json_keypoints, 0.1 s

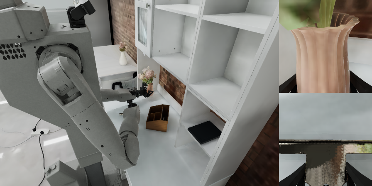R 371 151 60, 10 61 -79, 99 -16 1, 56. L 655 380 86, 96 22 -14, 22 -97 -1, 67. Camera 76 -779 940, 31 77 -56, 93 -37 0
{"right": {"points": [358.3, 78.0, 154.6, 333.2, 156.9, 59.9, 408.0, 144.8, 60.3]}, "left": {"points": [539.5, 352.8, 102.7, 664.9, 337.4, 85.2, 645.5, 421.8, 86.2]}}

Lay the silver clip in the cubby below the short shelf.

{"right": {"points": [344.2, 62.6, 155.9, 343.4, 138.8, 61.6, 377.8, 131.4, 61.9]}, "left": {"points": [539.5, 352.7, 102.8, 664.2, 340.4, 85.3, 646.3, 418.4, 86.2]}}
